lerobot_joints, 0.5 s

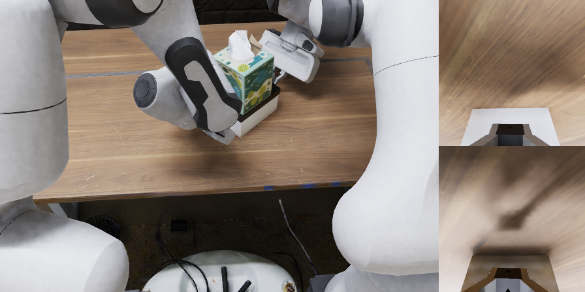R joints 0 55 -3 -76 30 100 79, 635 -189 51, -42 47 -77, -76 -65 2, 0. L joints -21 28 -8 -127 -137 164 23, 472 4 56, 41 -48 -78, 77 64 1, 0. Camera -192 30 745, 64 -4 -76, -8 -100 -1
{"right_j1.pos": -0.2, "right_j2.pos": 55.4, "right_j3.pos": -3.2, "right_j4.pos": -75.9, "right_j5.pos": 30.0, "right_j6.pos": 99.8, "right_j7.pos": 78.7, "right_grip.pos": 0, "left_j1.pos": -20.8, "left_j2.pos": 27.9, "left_j3.pos": -7.7, "left_j4.pos": -127.4, "left_j5.pos": -136.6, "left_j6.pos": 164.3, "left_j7.pos": 23.2, "left_grip.pos": 0}

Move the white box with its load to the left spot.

{"right_j1.pos": 2.5, "right_j2.pos": 50.5, "right_j3.pos": -2.1, "right_j4.pos": -86.4, "right_j5.pos": 31.7, "right_j6.pos": 106.5, "right_j7.pos": 77.7, "right_grip.pos": 0, "left_j1.pos": -22.3, "left_j2.pos": 35.2, "left_j3.pos": -8.9, "left_j4.pos": -117.5, "left_j5.pos": -135.0, "left_j6.pos": 167.7, "left_j7.pos": 19.8, "left_grip.pos": 0}
